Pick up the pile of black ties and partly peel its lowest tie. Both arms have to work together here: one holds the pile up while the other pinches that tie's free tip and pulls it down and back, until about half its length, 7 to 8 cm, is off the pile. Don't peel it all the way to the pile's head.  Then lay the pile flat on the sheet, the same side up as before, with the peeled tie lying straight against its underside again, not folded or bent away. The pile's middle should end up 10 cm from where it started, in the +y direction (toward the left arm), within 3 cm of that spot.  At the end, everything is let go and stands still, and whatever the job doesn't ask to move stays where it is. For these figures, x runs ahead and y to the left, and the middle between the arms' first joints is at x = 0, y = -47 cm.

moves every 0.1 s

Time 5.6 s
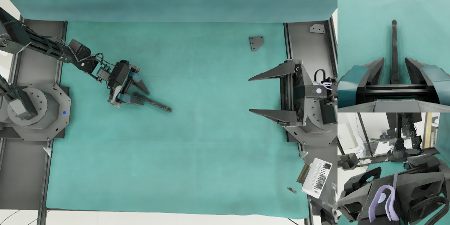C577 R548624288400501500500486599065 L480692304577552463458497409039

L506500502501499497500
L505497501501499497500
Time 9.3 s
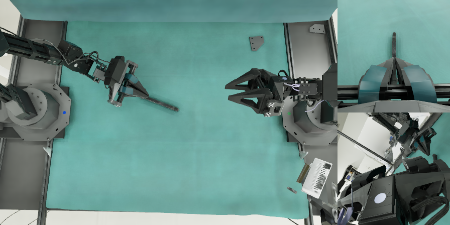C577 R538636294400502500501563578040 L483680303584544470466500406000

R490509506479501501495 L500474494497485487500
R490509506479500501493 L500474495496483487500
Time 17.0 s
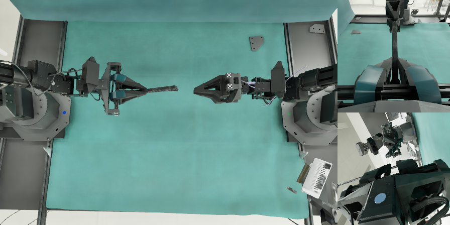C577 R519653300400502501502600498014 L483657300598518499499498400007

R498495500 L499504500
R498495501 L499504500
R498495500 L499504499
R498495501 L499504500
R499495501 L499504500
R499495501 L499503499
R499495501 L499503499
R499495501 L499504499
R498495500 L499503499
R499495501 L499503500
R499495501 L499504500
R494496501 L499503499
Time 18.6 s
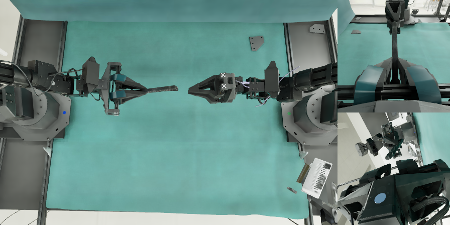C577 R515654300400502501502600497014 L483657300598518499500498400007

R491497500 L499503500
R491496500 L499503499
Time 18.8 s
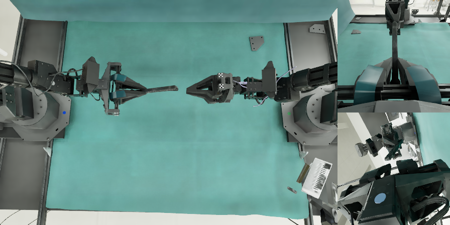C577 R514654300400502501502600497014 L483657300598518499500498400007

R491496500 L499503499
R490496500 L499503500
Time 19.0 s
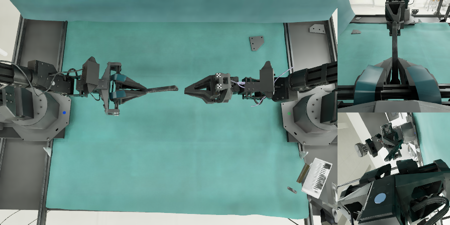C577 R512654300400502501502600497014 L483657300598518499500498400007

R493496501 L499503500
R495495500 L499503499
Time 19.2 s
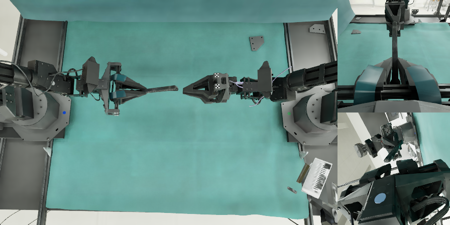C577 R511654300400502501502600497014 L483657300598518499500498400007

R497495500 L499503500
R498495500 L499504500
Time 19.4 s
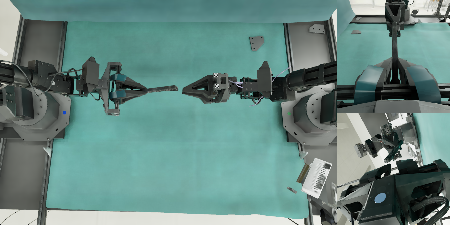C577 R511654300400502501502600498014 L483657300598518499500498400007

R498495500 L499503499
R498495501 L499503500
R498494501 L499503500
R498494500 L499504500
R498494500 L499504499
R498494500 L499503499
R499495501 L499503500
R498494501 L499504500
R499496500 L499503499
R499496501 L499503500
R499496501 L499503500
R499495500 L499504499
R500496501 L499503500
R500496501 L499503500
R499495500 L499503499
R496497502 L499503499
R493499502 L499503500
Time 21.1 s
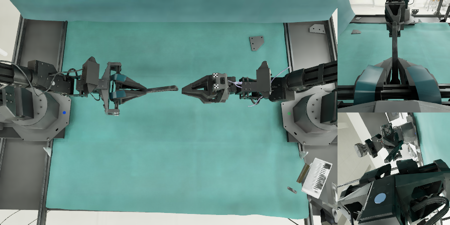C577 R510654300400502501502600498014 L483657300598518499500498400007

R491499502 L499503500
R490498501 L499503499
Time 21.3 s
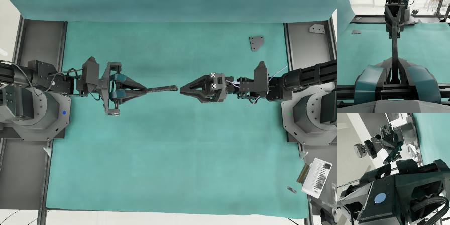C577 R509654301400502501502600498014 L483657300598518499500498400007

R490497500 L499503499
R490498500 L499503500
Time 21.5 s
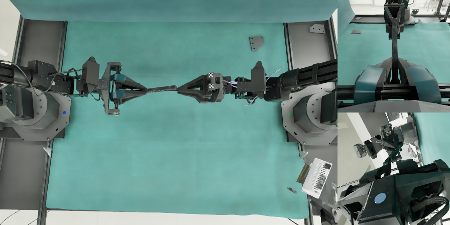C577 R507655301400501501501600498014 L483657300598518499500498400007

R490498499 L498504499
R491498499 L499503499
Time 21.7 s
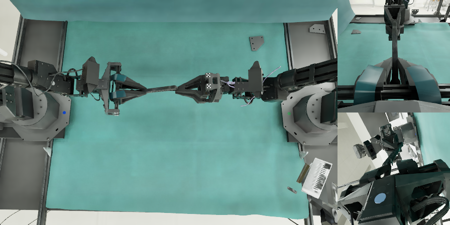C577 R506655301400502501502600498014 L483657300598518499500498400007

R493497500 L499503500
R495497499 L499503500
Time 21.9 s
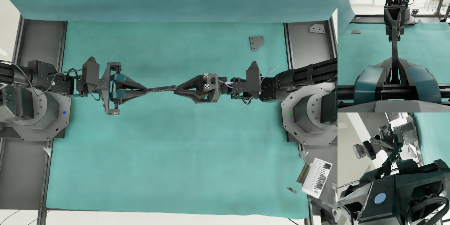C577 R505655301400502501502600498014 L483657300598518499500498400007

R497497500 L499503499
R498496500 L499504500
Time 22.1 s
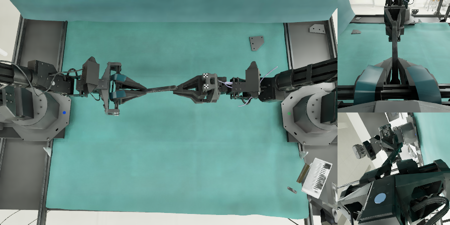C577 R504655301400502501502600498014 L483657300598518499500498400007

R499496500 L499503500
R499496500 L499503500
R499496500 L499503499
R499496500 L499503500
R499496500 L499503499
R499496500 L499503500
R499496500 L499503500
R499495500 L499503500
R499495500 L499503499
R500496500 L499503499
R500497500 L499503500
R500496500 L499503499
R500497500500500501486 L499503500
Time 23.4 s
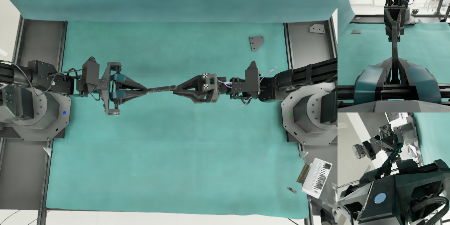C577 R504655301400502501502600498009 L483657300598518499500498400007

R500496500500500501486 L499504500
R500496500 L499503499
